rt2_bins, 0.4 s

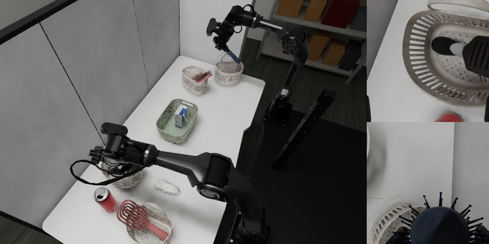R 382 -439 260, 37 -39 -85, 2 -91 42, 40. L 505 329 223, 45 -15 -88, -85 -38 -36, 75. Camera 137 558 897, 25 -56 -79, -91 -41 0

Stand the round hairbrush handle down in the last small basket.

0 128 128 128 128 128 128 255 118 170 116 98 142 174 61
